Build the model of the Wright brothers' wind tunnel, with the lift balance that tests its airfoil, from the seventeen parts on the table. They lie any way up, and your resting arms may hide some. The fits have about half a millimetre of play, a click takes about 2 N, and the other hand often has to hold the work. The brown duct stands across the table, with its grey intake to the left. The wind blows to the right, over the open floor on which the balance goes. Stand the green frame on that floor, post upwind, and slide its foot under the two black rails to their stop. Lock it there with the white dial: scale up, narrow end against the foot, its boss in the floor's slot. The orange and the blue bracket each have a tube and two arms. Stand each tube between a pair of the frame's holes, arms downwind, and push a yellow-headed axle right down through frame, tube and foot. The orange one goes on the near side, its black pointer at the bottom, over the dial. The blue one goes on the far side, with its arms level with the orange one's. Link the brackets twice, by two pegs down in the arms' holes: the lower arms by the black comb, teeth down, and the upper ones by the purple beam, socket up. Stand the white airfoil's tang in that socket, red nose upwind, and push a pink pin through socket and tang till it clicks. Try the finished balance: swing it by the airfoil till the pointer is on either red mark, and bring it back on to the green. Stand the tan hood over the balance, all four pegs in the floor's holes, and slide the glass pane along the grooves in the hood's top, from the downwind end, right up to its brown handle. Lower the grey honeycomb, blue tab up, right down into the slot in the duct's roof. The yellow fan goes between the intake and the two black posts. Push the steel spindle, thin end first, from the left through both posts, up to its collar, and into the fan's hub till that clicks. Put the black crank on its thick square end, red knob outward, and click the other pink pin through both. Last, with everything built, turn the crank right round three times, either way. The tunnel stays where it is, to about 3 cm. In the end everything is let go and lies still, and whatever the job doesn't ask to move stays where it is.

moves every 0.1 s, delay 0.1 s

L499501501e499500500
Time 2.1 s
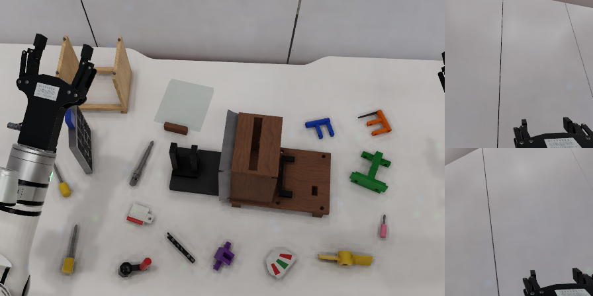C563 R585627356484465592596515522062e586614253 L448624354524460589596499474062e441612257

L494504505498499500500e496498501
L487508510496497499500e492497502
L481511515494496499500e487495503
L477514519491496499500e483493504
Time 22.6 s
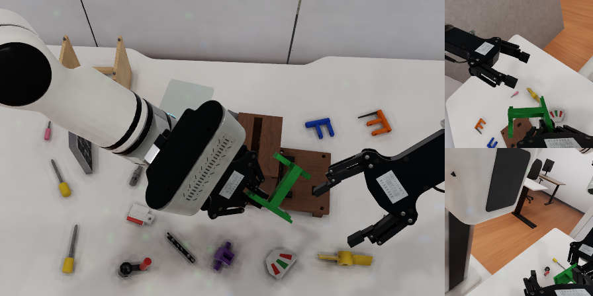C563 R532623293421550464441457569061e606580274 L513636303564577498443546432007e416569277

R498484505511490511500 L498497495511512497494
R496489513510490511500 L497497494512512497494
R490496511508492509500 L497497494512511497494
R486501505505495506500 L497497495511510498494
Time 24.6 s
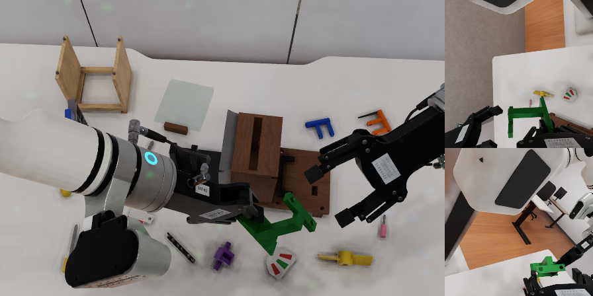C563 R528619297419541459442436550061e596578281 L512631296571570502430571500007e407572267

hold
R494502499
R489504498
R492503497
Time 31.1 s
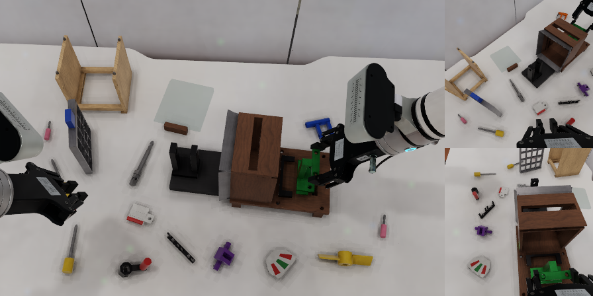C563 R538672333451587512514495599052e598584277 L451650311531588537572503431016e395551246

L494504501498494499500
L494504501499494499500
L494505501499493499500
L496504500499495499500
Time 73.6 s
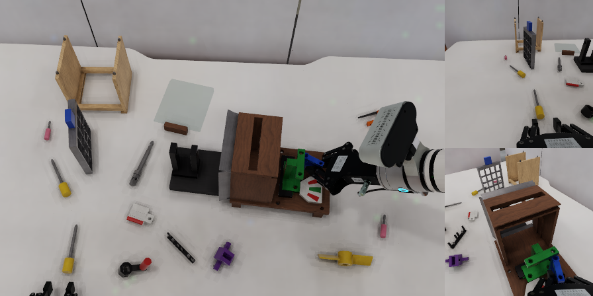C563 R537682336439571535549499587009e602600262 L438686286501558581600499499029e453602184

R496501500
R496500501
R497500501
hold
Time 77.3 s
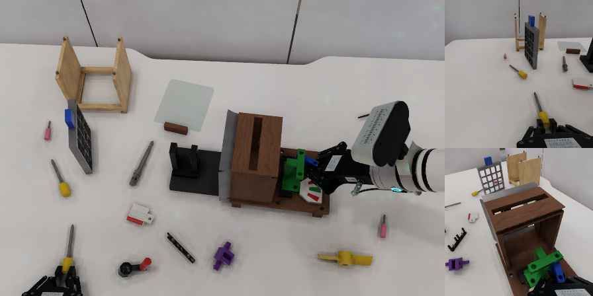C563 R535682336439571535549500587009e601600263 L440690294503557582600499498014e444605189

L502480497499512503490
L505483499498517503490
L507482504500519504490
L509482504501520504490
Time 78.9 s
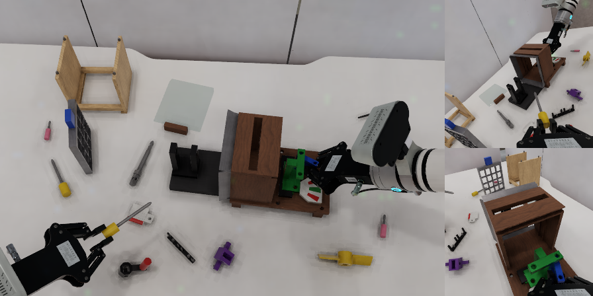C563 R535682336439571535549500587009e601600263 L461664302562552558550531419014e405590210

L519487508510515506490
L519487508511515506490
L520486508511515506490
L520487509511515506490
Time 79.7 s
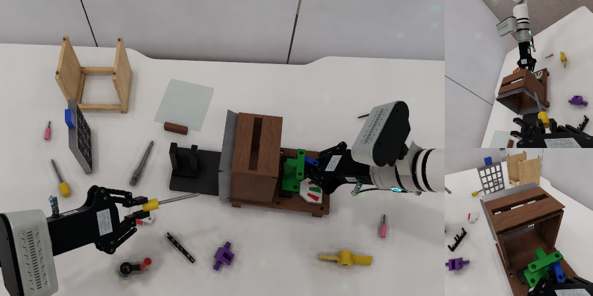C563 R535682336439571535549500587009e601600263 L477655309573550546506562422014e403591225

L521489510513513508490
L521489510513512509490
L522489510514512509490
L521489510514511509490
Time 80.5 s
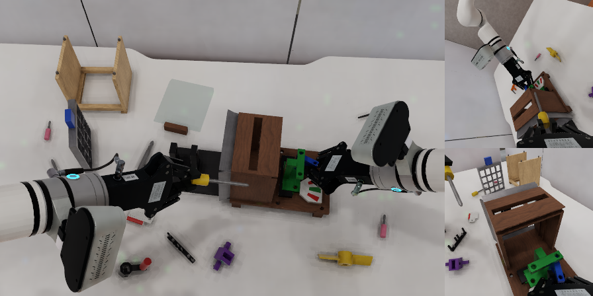C563 R535682336439571535549500587009e601600263 L494648317573556540464581453014e402586244

L521489512514510512490
L522489513515510513490
L523489513515510513490e515504525
L524492510513511513490e519510523
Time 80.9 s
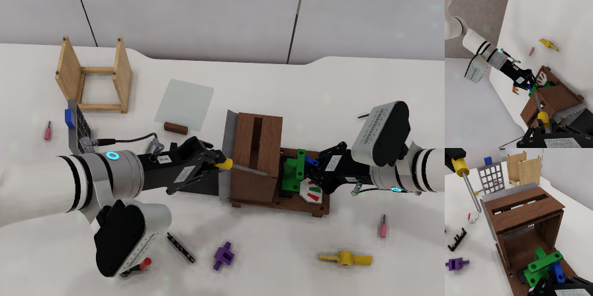C563 R535682336439571535549500587009e601600263 L502644322566562542444579473014e405582257

L525494508511510513490
L525494509511509514490
L525494509511508514490
L525495509510508514490
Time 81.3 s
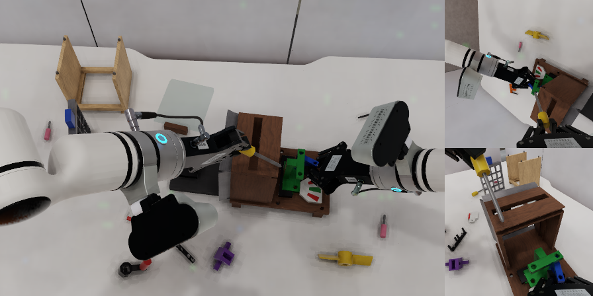C563 R535682336439571535549500587009e601600263 L510643327557569544426567491014e414584268

L525496508509509515490
L524496509509508515490
L524497509508507516490
L524498508507507516490
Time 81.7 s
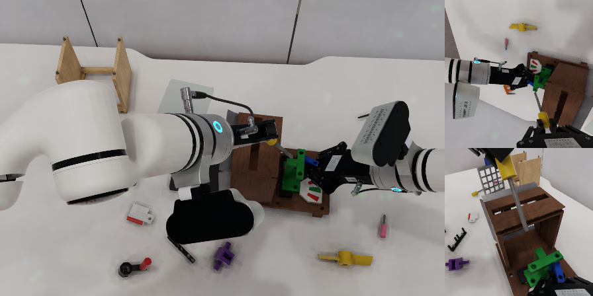C563 R535682336439571535549500587009e601600263 L517643331545576547412548506014e429580281

L525498508507508516490
L525500507506507517490
L524502506505506517490e556478515
L524503505504507517490e555479509
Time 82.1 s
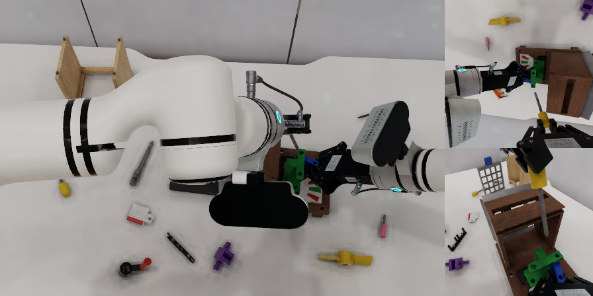C563 R535682336439571535549500587009e601600263 L525644335528582549404523517014e448574290

L516500503502505510490
L514503500501503508490
L510508502501503511490
L513506500501504511490
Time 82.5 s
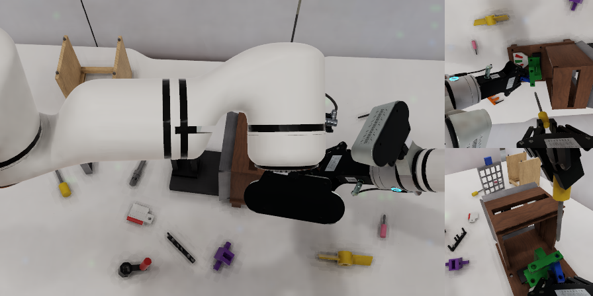C563 R535682336439571535549500587009e601600263 L530646338517585550403506523014e463569291

L509504498500502506490
L506505498500501503490
L503507499500501504490
L504507499500501504490
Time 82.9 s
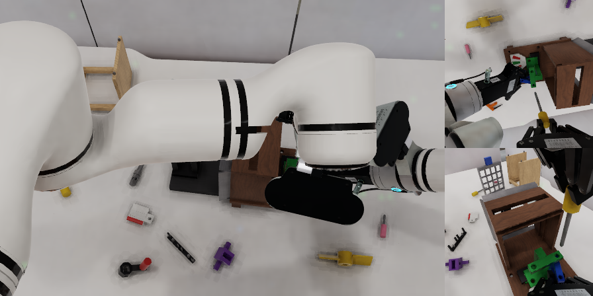C563 R535682336439571535549500587009e601600263 L532648339511586550403498525014e471569290

L504507498500501503490
L503507498500501504490
L504507499500501504490
L503504498
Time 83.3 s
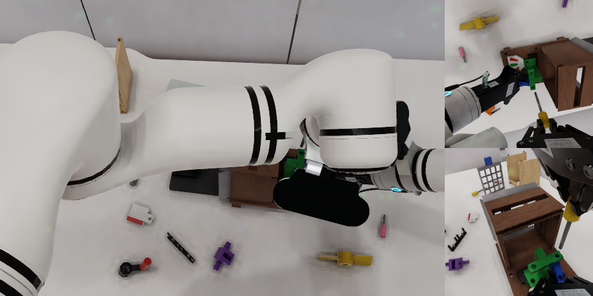C563 R535682336439571535549500587009e601600263 L533650339507586550404493525014e475569289

L502502497
L501501498
L501501498
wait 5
R501501500 L499500500499500499490
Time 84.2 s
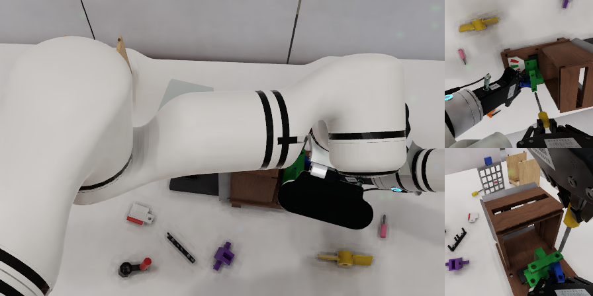C563 R535682336439571535549500587009e601600263 L533651338507586550404493526014e477569288

R502501501500499500492 L499500499499500498490
R502500501 L498500500499500498490
L498500500499500498490
L499502500
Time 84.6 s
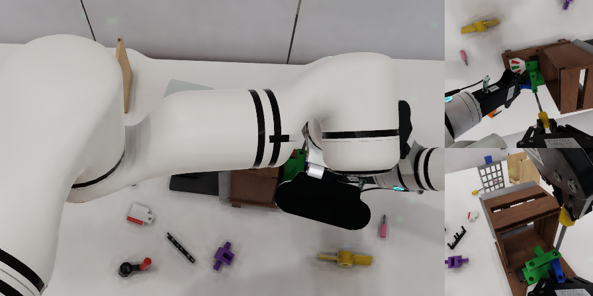C563 R536682337439572534549499587009e601600263 L533651338509587549404495526014e475570289

L499505500
L499506500
L499506500
L500506500
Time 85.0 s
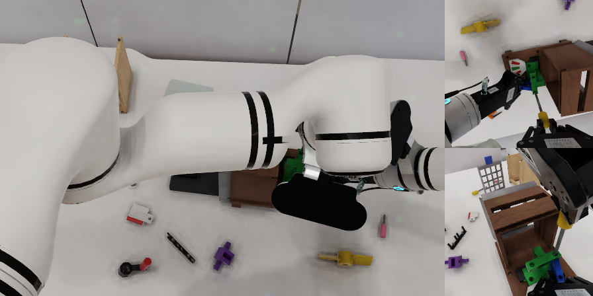C563 R536682337439572534549499587009e601600263 L533652338509587549404496526014e475571289

L500506499
L500507499
L500507500
L500506499
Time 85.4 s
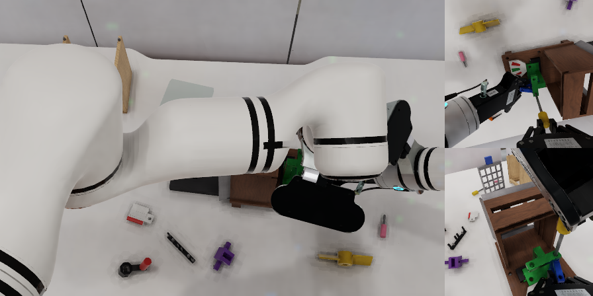C563 R536682337439572534549499587009e601600263 L533655338509587549404496526014e475572288

L500507499
L499508499
L499507499
L499507500
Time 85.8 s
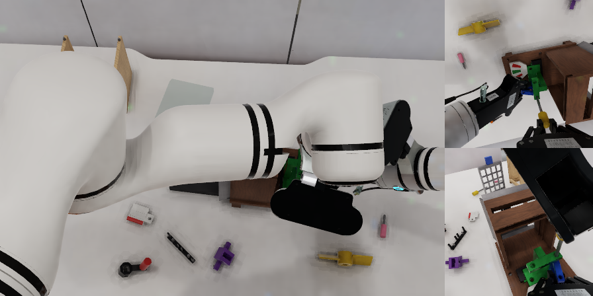C563 R536682337439571534549500587009e601600263 L533657338509587549404496526014e475573288

L499507500
L499506499
L499507499
L499508500e501498500
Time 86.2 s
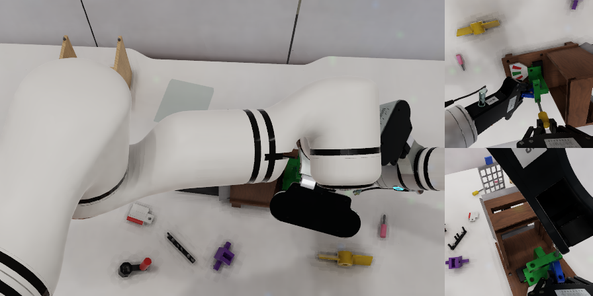C563 R536682337439571534549500587009e601600263 L533659338509587549404496526014e476574288

L499507500e501497501
L499504500
L499505500
L499506500
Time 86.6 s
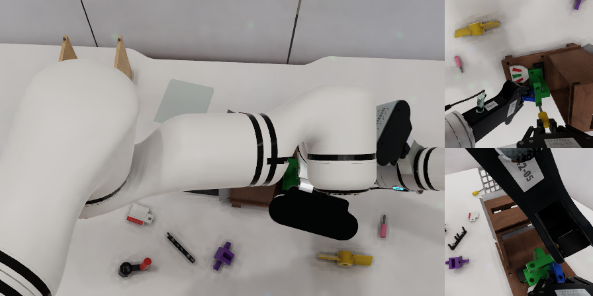C563 R536682337439571534549500587009e601600263 L533662338509587549404496526014e476574287

L499507500
L499508500
L499507500
L499507499
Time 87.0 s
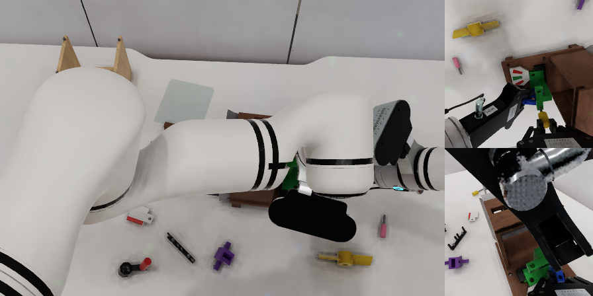C563 R536682337439571534549500587009e601600263 L533664338509587549404496526014e477576287

L499507500
L498507500
L498506500
L498506500e501497501
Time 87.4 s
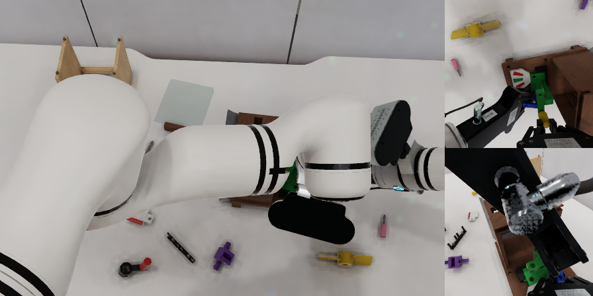C563 R536682337439572534549499587009e601600263 L533666338510587549404496526014e477576286

L498506500e502496501
L499504500
L499503500
L500500500
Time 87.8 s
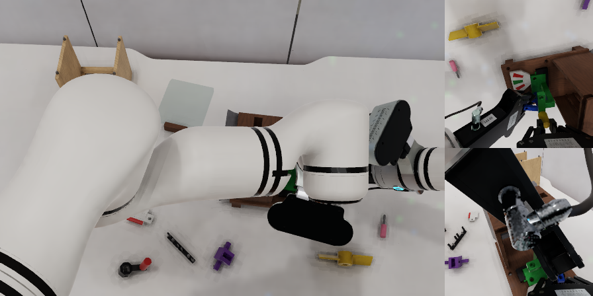C563 R536682337439571534549500587009e601600263 L533668338509587549404496526014e478576286

hold
hold
hold
L500500500500500500514
L500500500500500500509
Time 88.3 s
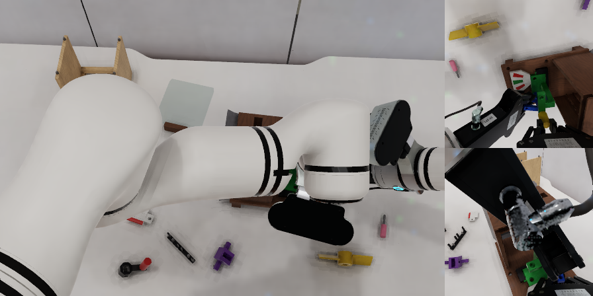C563 R536682337439571534549500587009e601600263 L533668338509587549404496526016e478576286

R500500500500500500514 L500500500500500500506
R500500500500500500509
R500500500500500500505
hold
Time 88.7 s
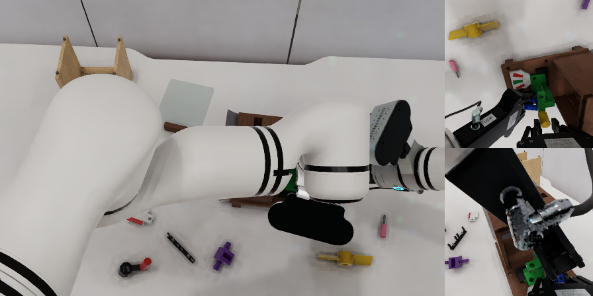C563 R536682337439571534549500587017e602600262 L533668338509587549404496526023e478575286

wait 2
R509495495 L499489494
R517490490 L498479488
R528490492497507497500 L494474498499493495500
R533491497495512495500 L490474509498486491500
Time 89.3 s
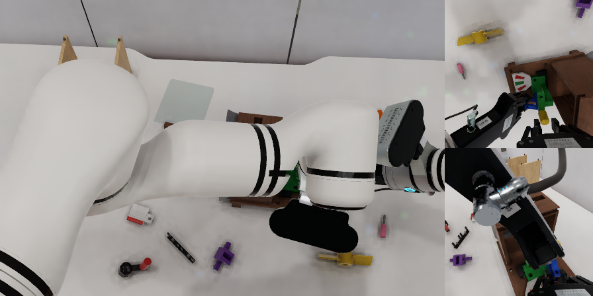C563 R541678334441573535553502585017e607597260 L534661334511587548403500523023e475572288

R536491505496513494536 L485476512498484491500
R536493509496515494536 L484478509498484491500
R534495513497514494523 L483479508497484490500
R532496516497514494506 L481480508497484490500
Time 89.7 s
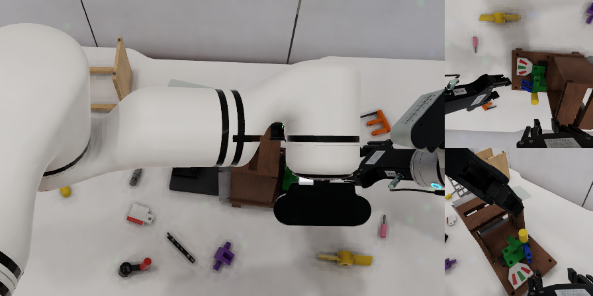C563 R555676338455579541571503571051e614590260 L528652337513587547401515499023e467568291

R532498518497515494500 L478482508497484491500e475488506
R530499520498514494500 L477483506496484491500e475488505
R528503521498515494500 L477483506497484491500
R525506520499515495500 L475485505497485491500
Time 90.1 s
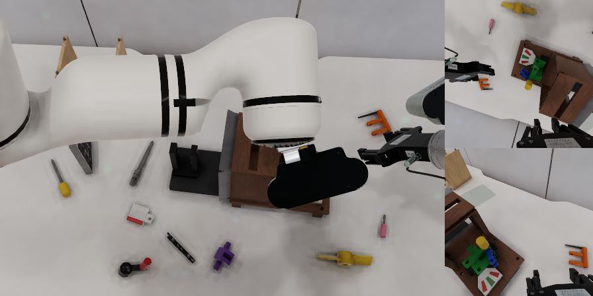C563 R568676346472584546586501550052e614585264 L521644339514587547407529475023e458565292

R513503512500507497500 L483492503498491495500
R509506510500506497500 L484494503498492496500
R511509512499509498500 L486494500498491494500
R509509511499507497500 L484494502498491495500
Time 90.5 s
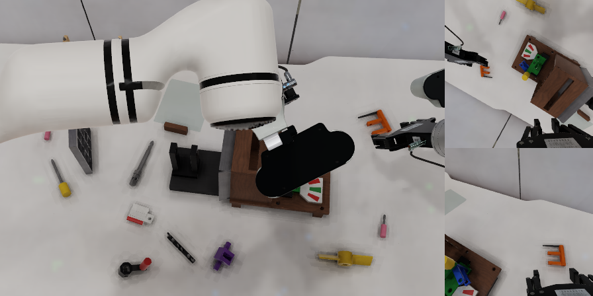C563 R573678352482585549592497539052e611585267 L515641339516587546415536462023e450564292

R506507508499506498500 L487496502498493497500
R502507506500503499500 L489496501499494497500
R502508504500503499500 L490497500499494497500
R501507503 L490497501499495497500
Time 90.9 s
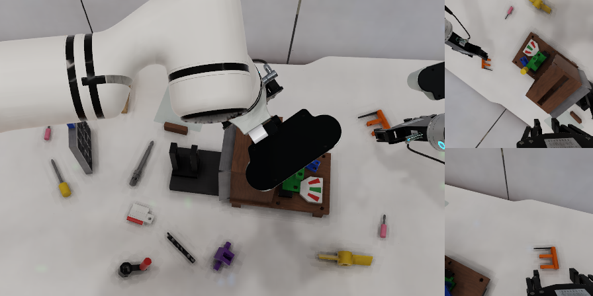C563 R576681355487585550595496531052e608587269 L511639339516587546421539453023e446563292

R499506503 L491497501499496498500
R500506503499502500500 L492498500499495498500
R500506504 L493498500499495497500
R499505504500502499500 L492497500499496498500
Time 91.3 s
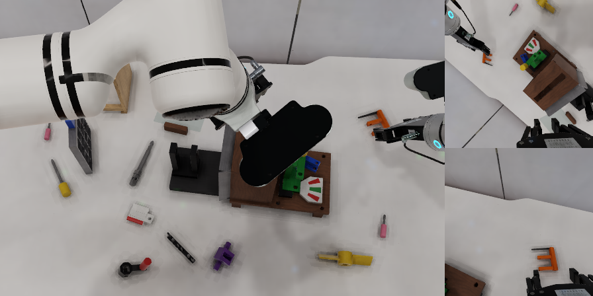C563 R576683356488586550595495530052e605588270 L508638339517587546425541448023e443563291

R499503502 L494498501
R499502500 L498499501
L499500500
hold
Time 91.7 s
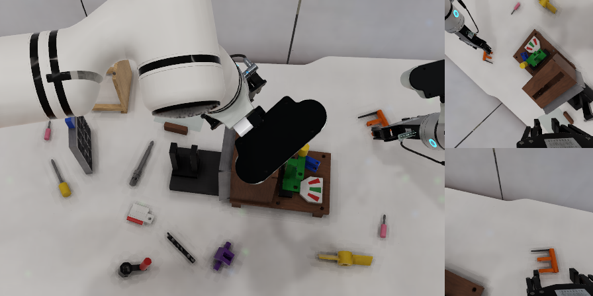C563 R576683357490586551596495528052e603589271 L507638339516588545426542447023e442563291

R499506502
R498511505
R496512506
R496510506
R496507504
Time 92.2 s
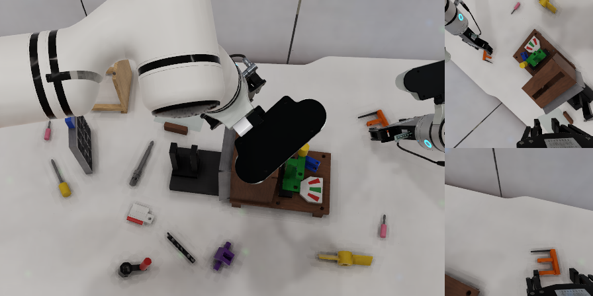C563 R576688359490586550595494529052e599591272 L507638339516588545426542446023e442563291

R496506503
R497506504
R498506504
R497506503
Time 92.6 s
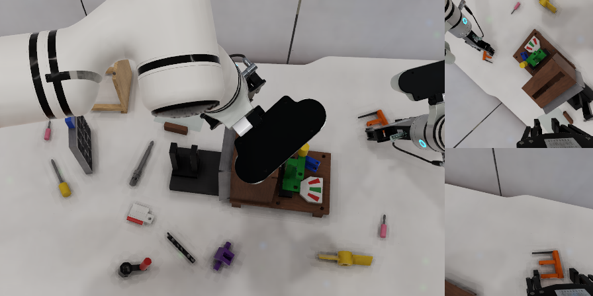C563 R575690361490586550596494529052e596593273 L507638339516588545427542446023e442563291

R497504502
R498502501
R499500501499500501493
R499500501499500501493
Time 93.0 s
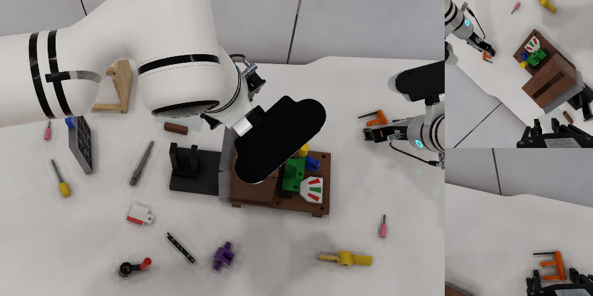C563 R575691361490586550595495529050e594594274 L507638339516588545427542446023e442563291

R500500500500500500473
R501501499500500500477
R502501499500500500487
R502501499500501500487
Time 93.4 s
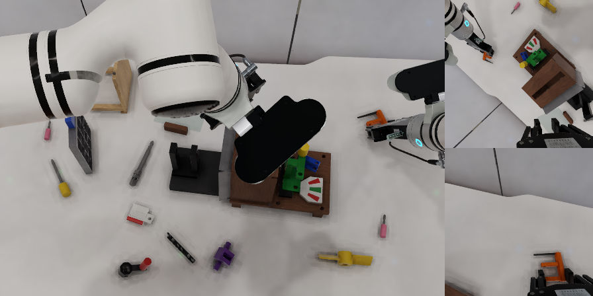C563 R574691361489586550596495529037e593593274 L507638339516588545427542446023e442563291

R502501499499500500487
R502501499
hold
hold
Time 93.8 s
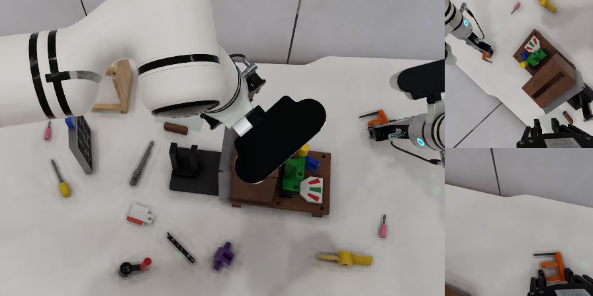C563 R575691361489586550596495529037e594593274 L507638339516588545427542446023e440564290

hold
R499490496499498500490 L505506492501502493500
R498479493498496500490 L510511483503505486500
R497474489498489500490 L508516478503505483500
R493475483496484501490 L507518478503505483500
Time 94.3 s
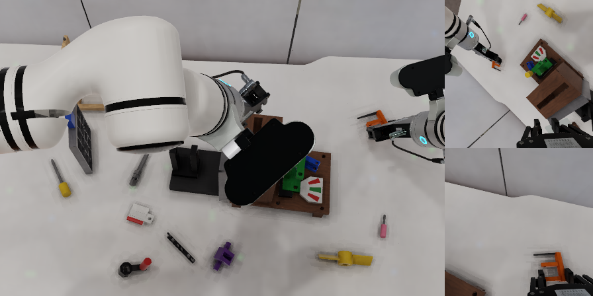C563 R572685358485587546593496538037e599590273 L511641333534581548432556453023e432571285

R490478479495484502490 L508518476503505483500
R488478479495484503490 L510518475502505482500
R486481476495484503490 L512518474502506482500
R485482476496484503490 L511518475502505482500
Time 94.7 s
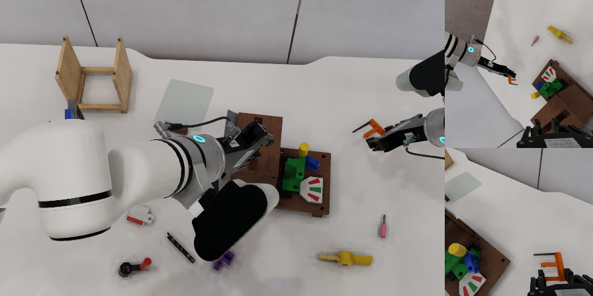C563 R567677347472590533580503559037e606585272 L516647324557567548444574463023e419585271

R484484476497483504490 L512518476502505482500
R484485476497484505490 L513518477502505482500
R483486475497484505490 L516516478502506482500
R482485475498483506490 L518515479502506482500
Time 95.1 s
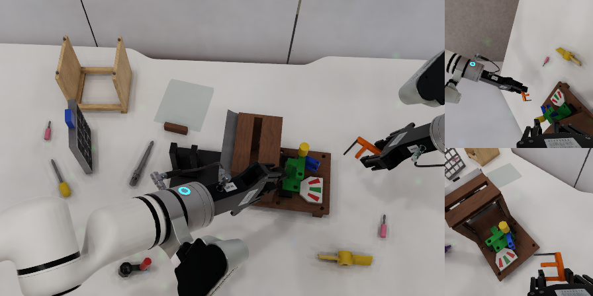C563 R560672335461590519562510578037e608583271 L522654315576547545462588471023e415597257

R482486475498484506490 L521513483502506481500
R483487475498484506490 L524511484502507481500
R481487475499484507490 L527507492502506486500
R481488477499485508490 L528503498502505490500
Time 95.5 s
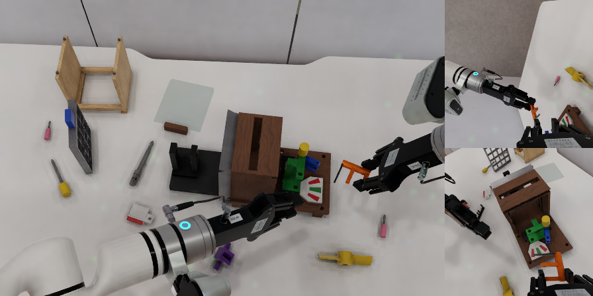C563 R553667324450587505540517590037e609582271 L530661310588527540481595477023e421604254

R488492486500491505490 L520499498501503493500
R490493489500493504490 L510499497500501497500
R488491487501491506490 L505499498
R488492488500491506490 L502500499
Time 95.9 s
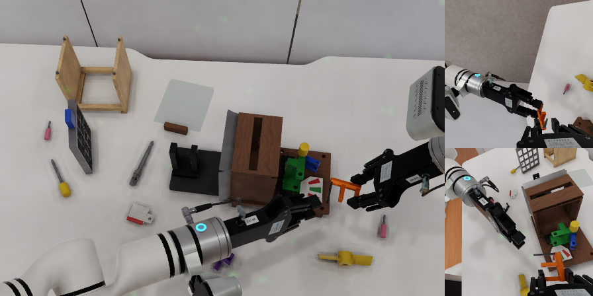C563 R549664316444583497525520595037e609583271 L535660310590521538487597478023e427607256

R492494492500494504490
R492494495501496503490
R492494495501495503490
R494494495501496503490
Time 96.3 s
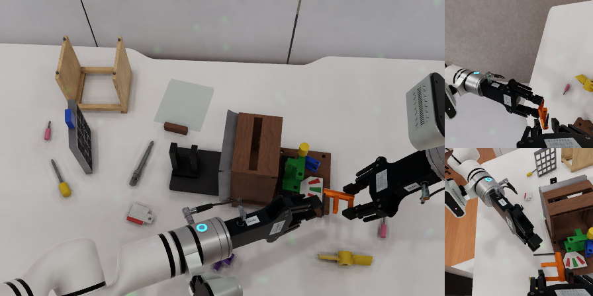C563 R546663312441581491516522596037e608584271 L535660310590521538487597478023e427607256

R494494497501497503490
R495495497501496503490
R496496497501497503490
R494495498501497503490
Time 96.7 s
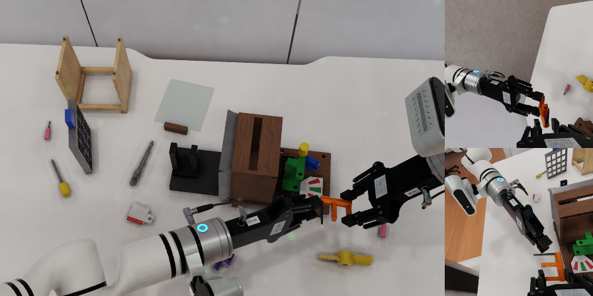C563 R545662310440579489511522597037e608584271 L535660310590521538487597478023e427607256

R495496499501498502490
R497497501
R498497502
R499498503
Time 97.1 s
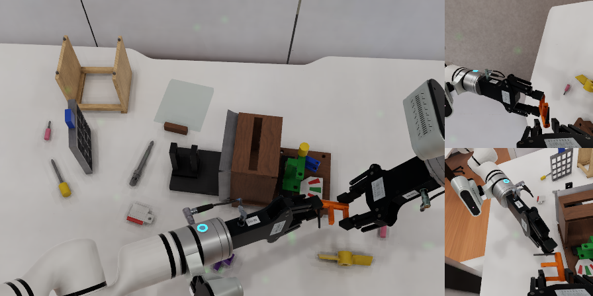C563 R544661309439578487509522597037e608584271 L535660310590521538487597478023e427607256

R499498503
R499498503
R499498502
R500499502
hold
